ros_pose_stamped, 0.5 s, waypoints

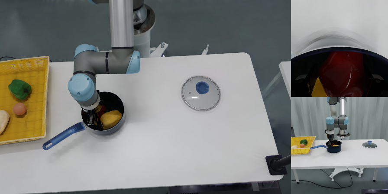R 577 146 33, -8 -7 -99, -92 -37 10, 73. Camera 829 523 992, -39 -22 -90, -46 89 -2
pose: {position: {x: 0.5774, y: 0.1456, z: 0.0329}, orientation: {x: 0.828, y: -0.558, z: -0.013, w: 0.053}}
gripper: {position: 0.0731}

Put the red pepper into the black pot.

pose: {position: {x: 0.5766, y: 0.1453, z: 0.0710}, orientation: {x: 0.828, y: -0.558, z: -0.013, w: 0.053}}
gripper: {position: 0.0715}
